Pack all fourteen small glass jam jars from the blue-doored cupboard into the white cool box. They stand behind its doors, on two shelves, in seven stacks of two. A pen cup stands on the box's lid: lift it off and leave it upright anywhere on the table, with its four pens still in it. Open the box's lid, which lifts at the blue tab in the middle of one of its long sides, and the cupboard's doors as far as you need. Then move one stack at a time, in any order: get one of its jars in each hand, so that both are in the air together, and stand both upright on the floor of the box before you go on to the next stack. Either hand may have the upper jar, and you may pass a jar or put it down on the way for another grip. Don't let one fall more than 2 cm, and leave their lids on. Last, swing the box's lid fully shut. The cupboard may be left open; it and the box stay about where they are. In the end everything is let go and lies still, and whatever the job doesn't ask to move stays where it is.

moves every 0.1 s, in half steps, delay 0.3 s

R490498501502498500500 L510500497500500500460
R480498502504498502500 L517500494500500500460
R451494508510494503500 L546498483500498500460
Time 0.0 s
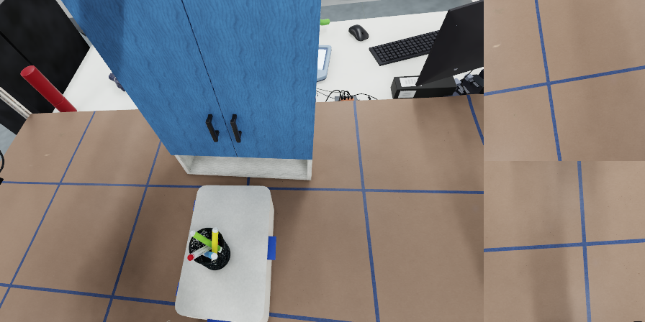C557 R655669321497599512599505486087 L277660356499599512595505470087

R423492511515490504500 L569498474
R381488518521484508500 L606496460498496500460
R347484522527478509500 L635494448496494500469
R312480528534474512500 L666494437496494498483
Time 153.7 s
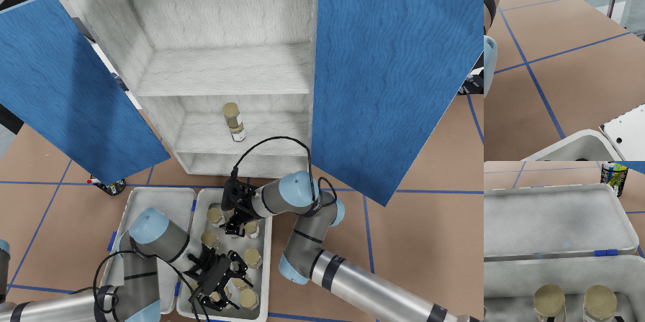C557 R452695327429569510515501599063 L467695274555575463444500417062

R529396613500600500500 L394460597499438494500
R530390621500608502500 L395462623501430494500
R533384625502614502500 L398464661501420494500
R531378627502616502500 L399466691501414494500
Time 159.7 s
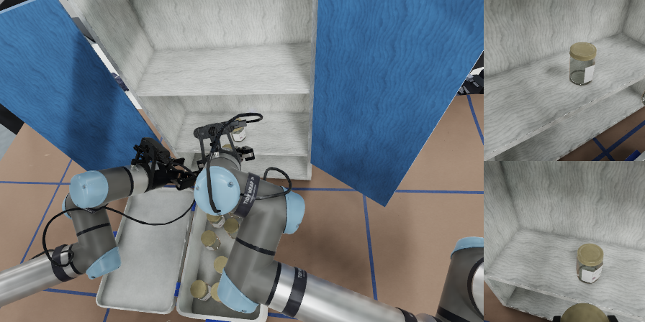C557 R464659357486569571598500519047 L433676362546570555577500436071

R521574355502418502490 L626446560509436495500
R518564375502430502490 L608452550508444497500
R515548404502448502490 L583462539506458497500
R512536428500462500490 L562472527504468500500
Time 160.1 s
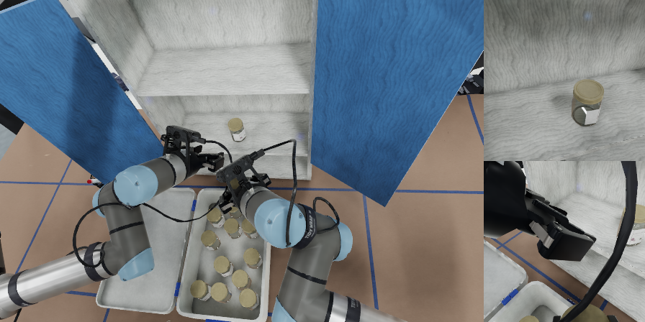C557 R467671337458569559582501557047 L450670371528567569592500462071

R509526453500476500490 L538480518504480500500
R505518471500486500490 L523488509502488500500
R502512484500492500490 L513494505
R501508490 L506496501
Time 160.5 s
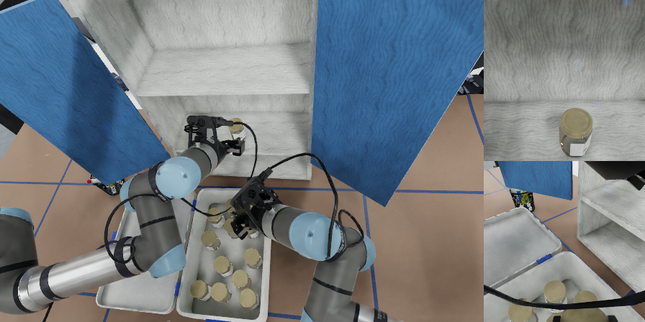C557 R468677325445568548566500575047 L461665376515565575598500480071

R501506492
R501504494
R502504496
R502502496
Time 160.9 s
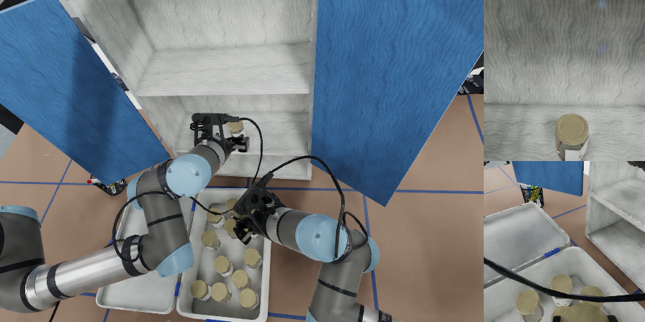C557 R469678323443568546563500578047 L463664377512564576599500484071

hold
hold
hold
hold
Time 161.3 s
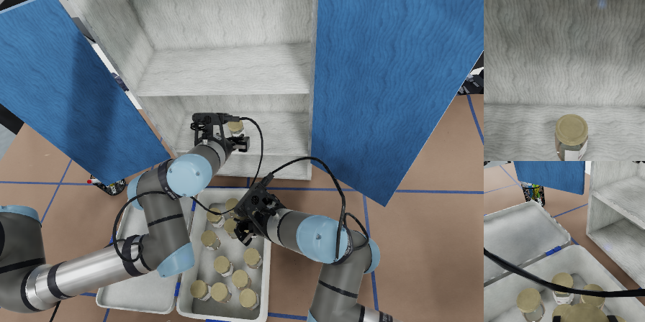C557 R469679322443568545562500578047 L463664377512564576599500484071

R498496502
hold
hold
hold
L499504510
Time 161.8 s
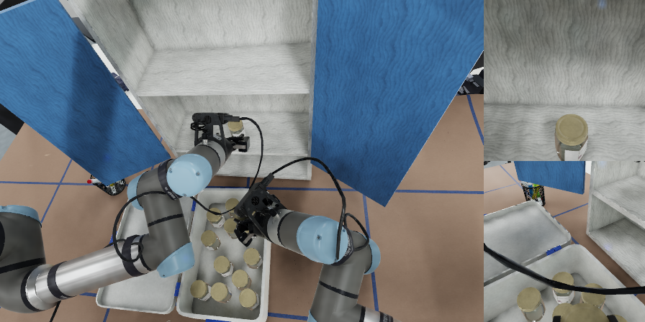C557 R469679322443568545562500578047 L463664377512564576599500484071

L500506518
L501516542
L502520566
L506526584
L507532594
L508536590
L508536584
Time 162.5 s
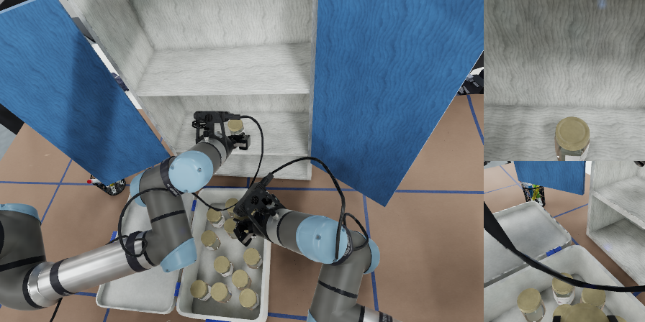C557 R469679322443568545562500578047 L464666381512564576599500484071

L508534568
L506528556
L504520538
L503510524
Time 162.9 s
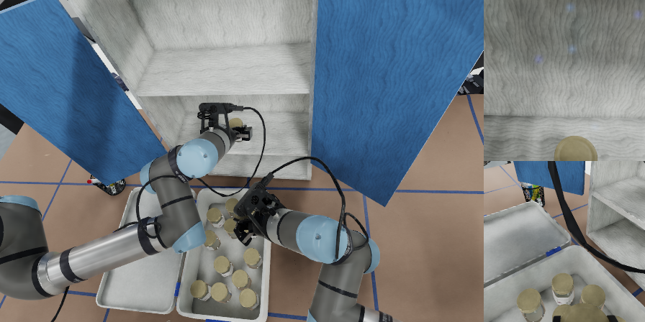C557 R469679322443568545562500578047 L465670391512564576599500484071

L502504514500500500460
L501498508500500500460
L499496506500500500460
L499494506
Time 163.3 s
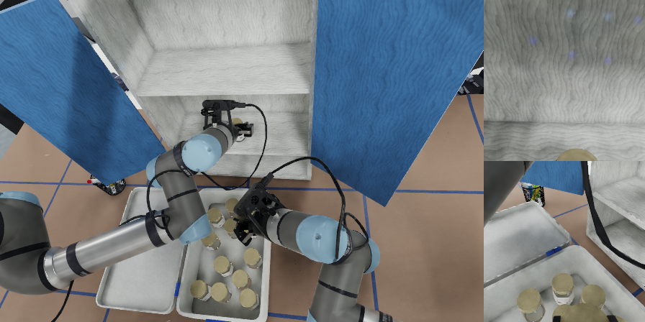C557 R469679322443568545562500578047 L465673396512564576599500484071

L498488500500500500460
L497482492500500500460
L495478474500500500460
L493476459500500500460
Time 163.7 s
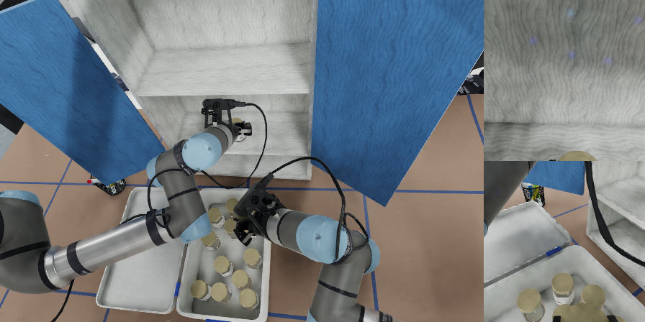C557 R469679322443568545562500578047 L465673396512564576599500484047

L486478427
L485482401
R493500495500498500490 L477484388500502500490
R485500490500496500490 L472484382500504500490
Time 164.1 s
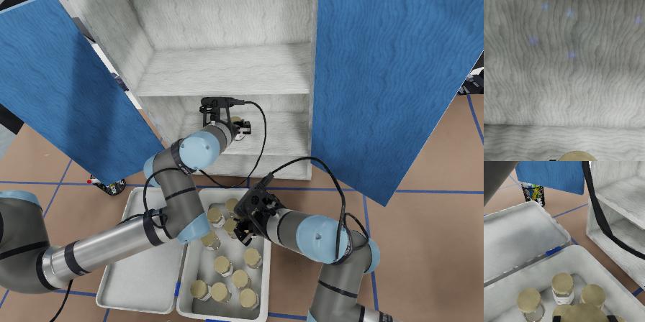C557 R469679322443568545562500578047 L465670395512564576599500484047

R461502476500488500490 L461486392500512500490
R440502465500482500490 L452488401500520500490
R405504445500472500490 L436488417500532500490
R379504429500464500490 L421488429500542500490
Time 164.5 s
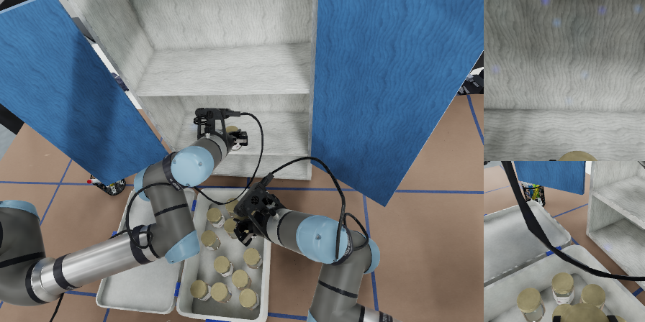C557 R468679322442568545562500579047 L463668383513564576599500483047

R357504416500458500490 L419488441500548500490
R345504409500454500490 L416488449500548500490
R351506413500456500490 L429488464500540500490
R364506419500460500490 L442490472500532500490
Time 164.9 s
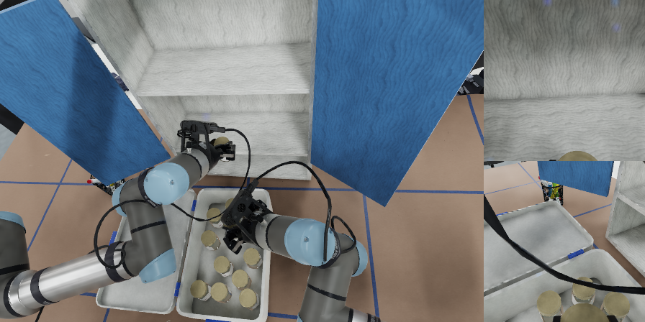C557 R459680316438568539553500585047 L456666372522564574596500472047

R390514434500466500490 L462494482500522500490
R411524446500474500490 L477498489500514500490
R435544461500480500490 L487500493500508500490
R452560471500486500490 L492500497
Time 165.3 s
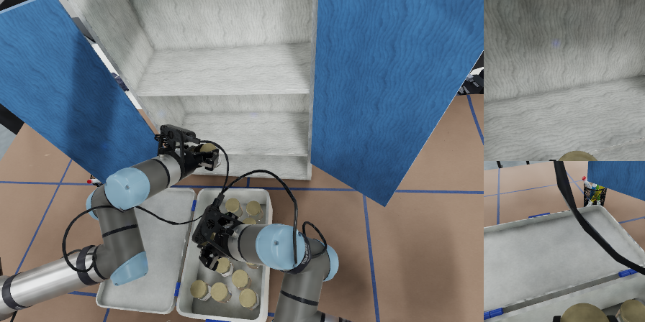C557 R442681306432568527537500593047 L448665368534564569590500456047

R470580481500492500490 L496500496
R481592488 L496500498
R489584493
R494572497
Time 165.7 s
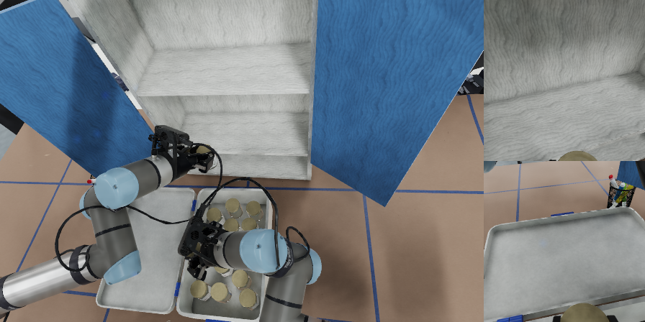C557 R433685301430569521529500596047 L446665367537564567587500452047

R496548498
R496528498
R496514498
R496504498
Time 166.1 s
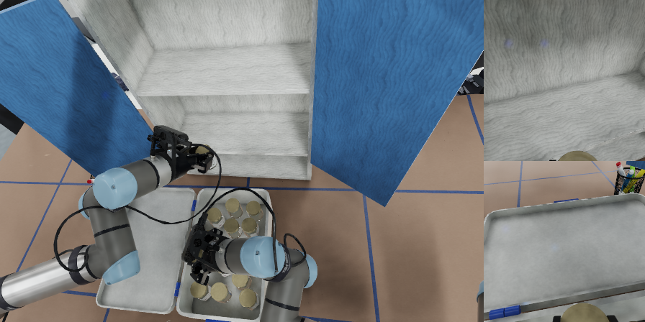C557 R432696300430569520528500596047 L445665367537564567587500451047

R496500498
R496498498
R498496498
hold
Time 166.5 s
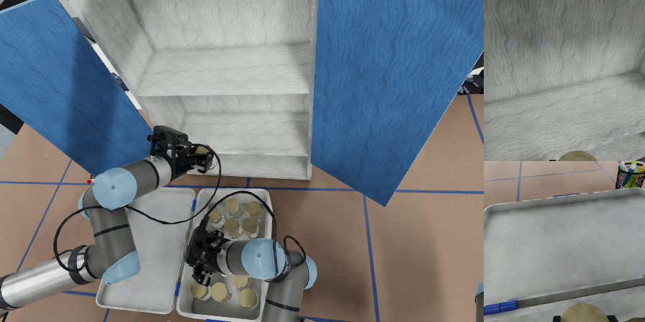C557 R432699300430569520528500596047 L445665367537564567587500451047

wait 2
R502506500
R504516500
R504540500500498502490
R506562499
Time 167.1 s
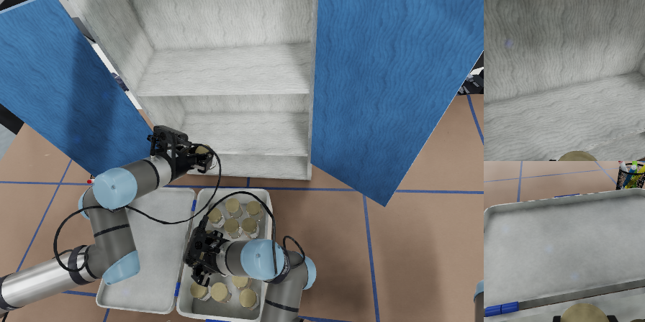C557 R431698300430569520527500596047 L445664367537564567587500451047

R506572501
R504574500
R502564500
R502556500
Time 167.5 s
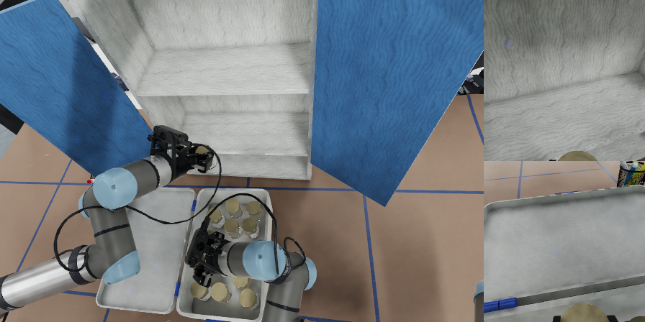C557 R431702300430568520527500596047 L445665367537564567587500451047

R500540500
R500528500
R500516500500500500514
R500508502500500500511
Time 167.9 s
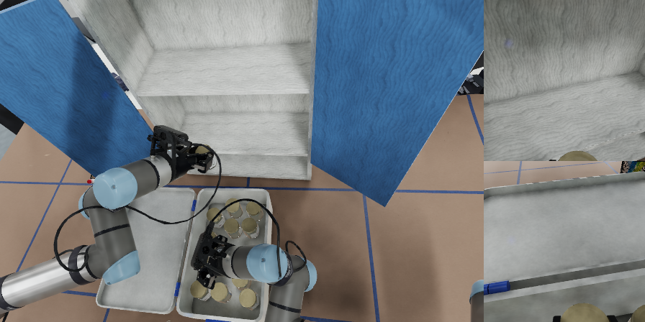C557 R432709300429568519527500596047 L445665367537564567587500451047

R502504502500500500511
R502502502500500500511
R502492502500500500509
R502482502
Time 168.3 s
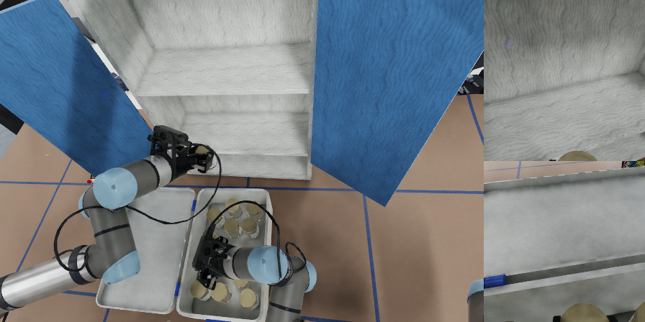C557 R432712300429568519527500596048 L445665367537564567587500451047

R502452502
R504426502
R510406501 L503504490
R514392500 L504506479
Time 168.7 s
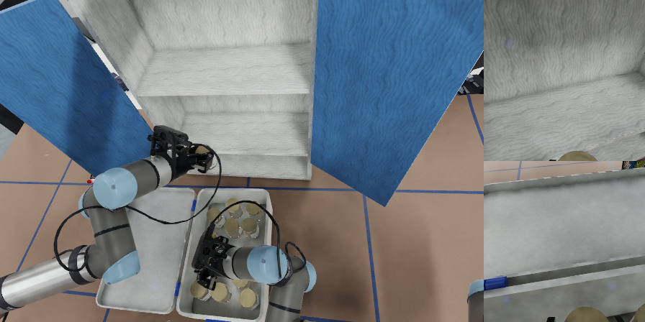C557 R431710300429568519526500596058 L445665367537564567587500451047

R528398497 L508516451500498500490
R543406493 L511524424
R571418484 L519536383500496500490
R596428475 L525546350500494500490
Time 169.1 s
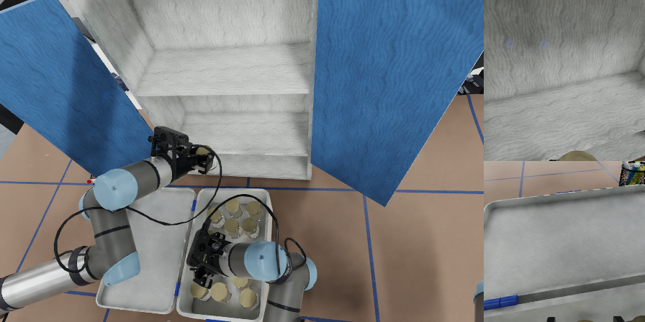C557 R432700299429568519526500596058 L446665366537564567587500451047

R626426455500502498514 L529556319500494500490
R650420438500504498514 L533562299500492500490
R666412416500506496514 L533562301500494500490
R674406399500506496514 L530558309500494500490
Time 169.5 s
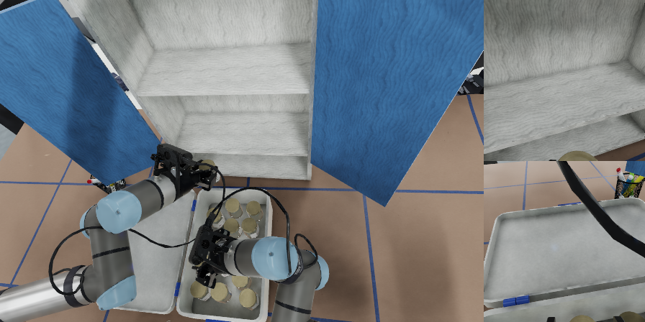C557 R439689297429568519526500596058 L448669353537564567588500452047

R670404390497506494500 L526556340
R666404386497506494500 L521554367
R647414398498506496500 L515564402
R629424411500506496500 L510574428502498500490
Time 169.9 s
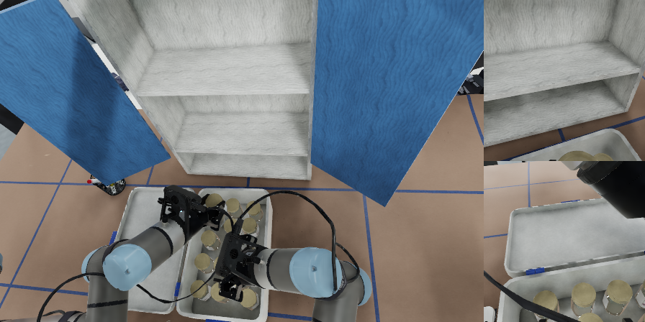C557 R457679288430568521528500596072 L452677330535565568589500455047

R599442432 L505602455
R575458449 L503624473
R547474468 L500636486
R528486481 L499640494
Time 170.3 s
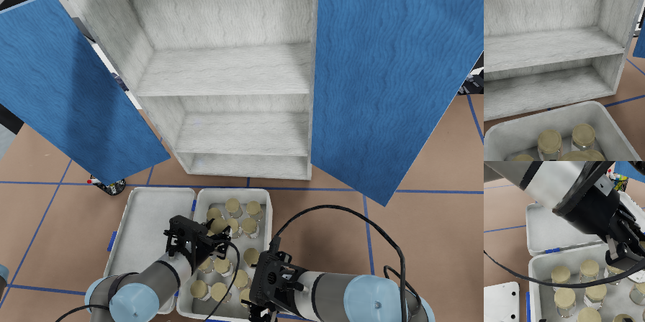C557 R475669276432570522530500595072 L454684316534564568590500456047

R515494490 L498624498
R507498495 L500606500
R506500497 L500582500
R504500500 L500564500
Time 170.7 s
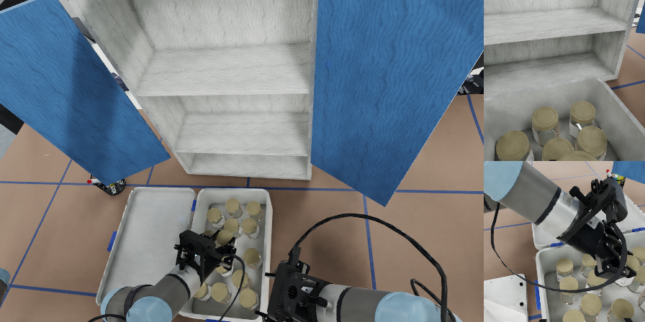C557 R482664271432570523531500595072 L455699314534564569590500456047

L500542500
L500526500
L500514502
L502506502
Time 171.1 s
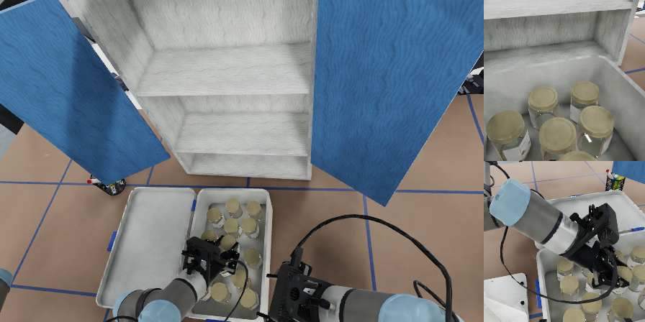C557 R483664270433570523531500595072 L454710314534564569590500456047

hold
hold
hold
hold
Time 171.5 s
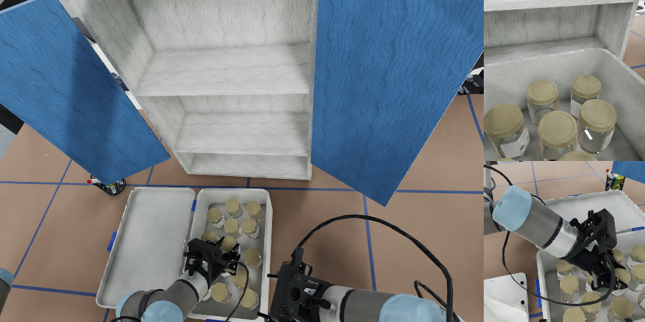C557 R483664270433570523531500595072 L454713314534564569590500456047

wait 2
L496496500498498500514
L496494502498498502511
L496494500498498502511
L496496500498500502511
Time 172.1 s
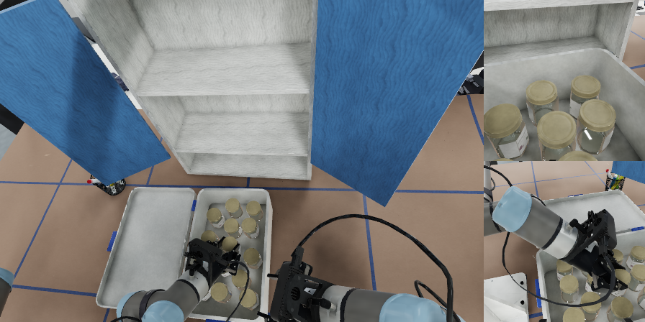C557 R483664270433570523531500595072 L455713314534564569590500456047

L496486500500500500510
L498478500
L496448500
L496420500
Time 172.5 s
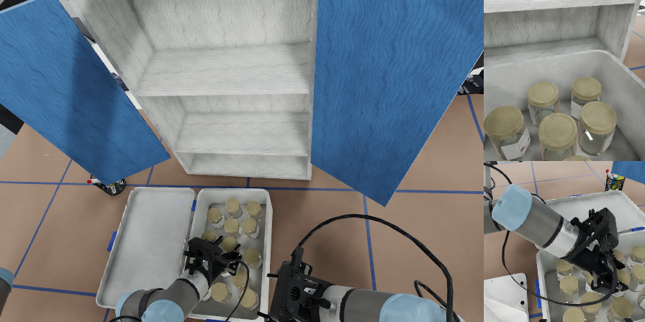C557 R483664270432570523531500595072 L455712314533564569590500457059

L492402501500502500500
L488394501500504502500
L474406501500510502460
L462422500500516502460
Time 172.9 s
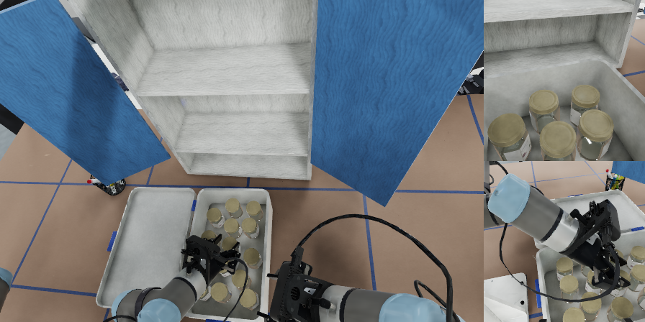C557 R483664270433570523531500595072 L455706314533564569590500457057

L434442502500526500460
L412456502498536500490
L376464504498552500460
L344466506500566500468
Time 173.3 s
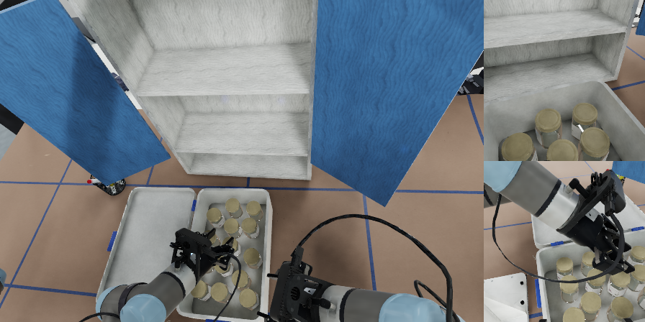C557 R483664270433570523532500595072 L452695314535564568589500454052

L311468506500578500481
L287468504500588500483
L271476504502590500490
L259482504502590498500
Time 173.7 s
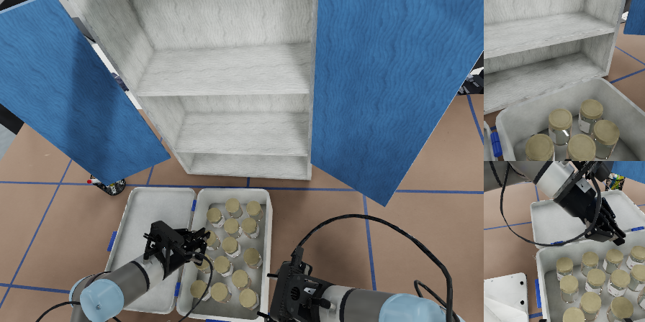C557 R483664271433570523532500595072 L439690315548565559578500438013

L253496502502586498500
L248512501502582500500
L246530501502576500500
L246544501500572500500
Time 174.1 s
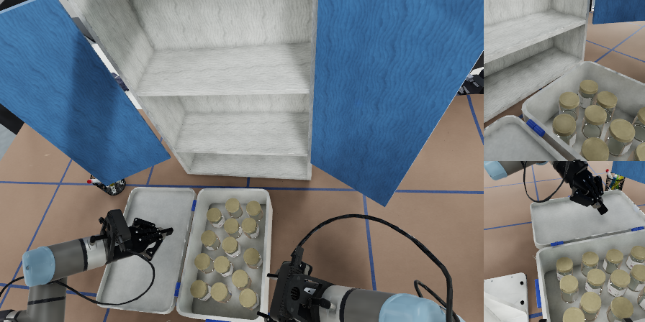C557 R483664271433570523532500595072 L413687317566565538551499414000

L254554500500564500500
L263558501500560500500
L291556500500550500500
L317550501500544500500
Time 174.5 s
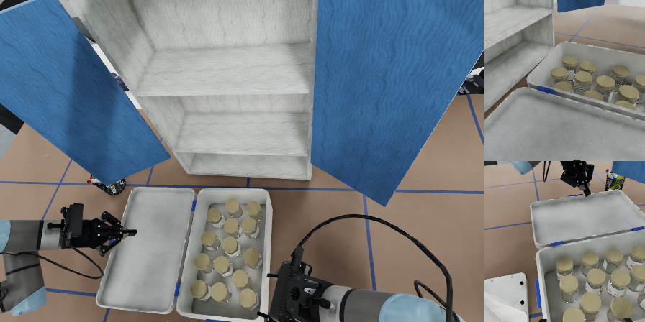C557 R483664270433570523531500595072 L384690318575564516521500402000

L361538500500532500500
L395530500500524500500
L434518500500516500500
L460512499500510500500
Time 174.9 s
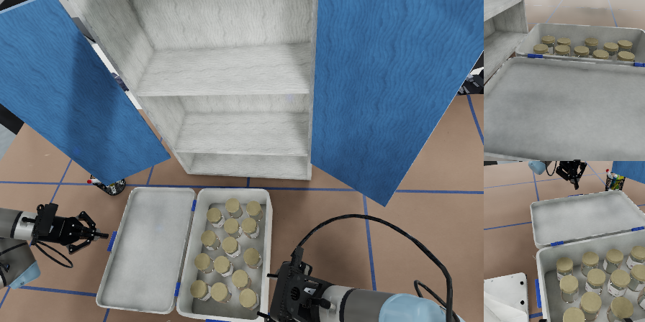C557 R483664270433570523531500595072 L359697318577564499499499400000

L478506499
L488504499
L494502499
L496502498
